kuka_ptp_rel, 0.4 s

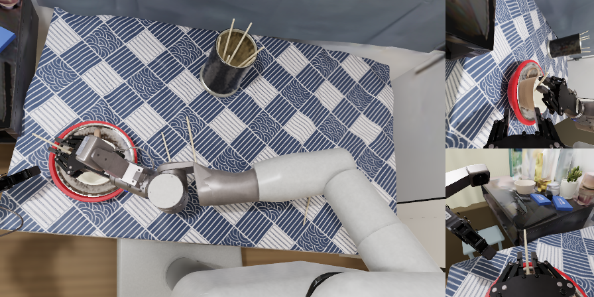R joints 57 -4 -105 -81 64 1 -31, 337 332 110, 43 85 -29, 89 -45 0, 15. L joints 69 61 -47 -99 -93 52 -39, 282 388 95, 48 -70 -53, 5 -58 81, 43. Camera 152 181 840, 23 -26 -94, -6 -97 25

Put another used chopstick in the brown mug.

R: PTP_REL {A1 5.46, A2 2.47, A3 5.10, A4 -9.55, A5 8.94, A6 13.57, A7 -3.38}
R: GRIP(14.9)
